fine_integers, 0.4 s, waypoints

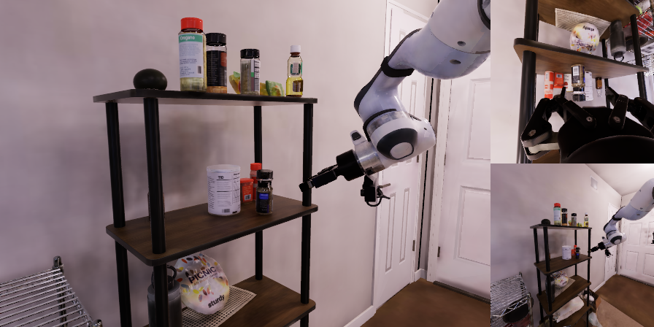R 686 -165 98, 79 40 -46, -45 89 1, 85. Camera 119 540 293, 75 -64 -15, -65 -76 -1
68569,-16473,9780,-4740,20034,2974,8487

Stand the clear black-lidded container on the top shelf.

76826,-12902,5618,-4741,20034,2973,7960
